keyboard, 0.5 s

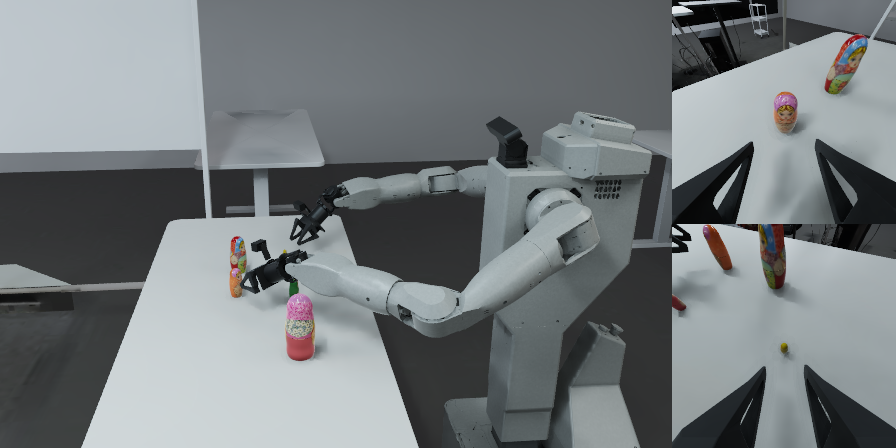R -140 857 2186, -65 61 -45, -57 0 82, 46. L -252 838 1808, -72 47 51, 58 0 81, 73. Base. Camera 911, 0 34 94, 100 0 0

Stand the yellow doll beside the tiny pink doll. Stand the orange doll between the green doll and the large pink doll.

L> a7 f3 w6
